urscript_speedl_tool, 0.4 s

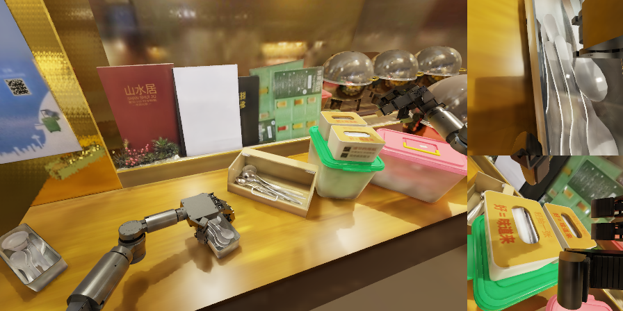R 543 291 693, -68 59 43, -62 -16 -77, 70, tips -59 -53 145, -78 -132 143, -55 -152 142, -6 -90 63. L -77 665 459, 2 98 -20, 52 16 84, 95, tips -57 62 141, -84 175 130, -55 187 129, -11 105 32. Base. Camera 706, 0 58 82, 100 0 0

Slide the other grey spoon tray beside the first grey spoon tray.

speedl(in_tool([0.000, 0.000, 0.000, 0.00, 0.00, 0.00]), a=5) # right
rq_move(106) # right
set_thumb([0.000, 0.000, 0.000]) # right
set_index([0.000, 0.000, 0.000]) # right
set_middle([0.000, 0.000, 0.000]) # right
set_ring([0.000, 0.000, 0.000]) # right
speedl(in_tool([0.156, -0.100, -0.003, -0.01, -0.03, -0.17]), a=5) # left
rq_move(116) # left
set_thumb([0.000, 0.000, 0.000]) # left
set_index([0.000, 0.000, 0.000]) # left
set_middle([0.000, 0.000, 0.000]) # left
set_ring([0.000, 0.000, 0.000]) # left
set_base([0.000, 0.000, 0.000])
